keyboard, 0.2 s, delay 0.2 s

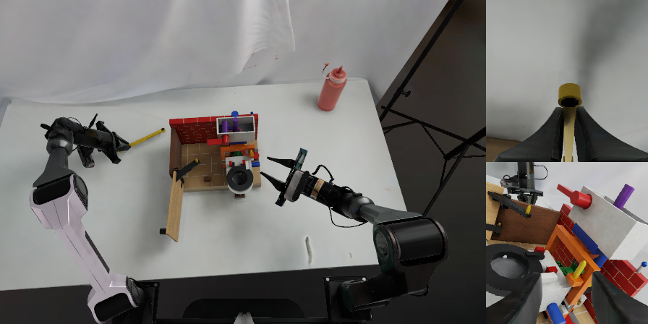R 65 748 335, -85 13 51, 41 -45 80, 39. L -410 893 480, 43 86 26, -50 -1 87, 8. Camera 940, -1 91 42, 100 1 0

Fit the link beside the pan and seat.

L> d6 r8 w1 i1 x8
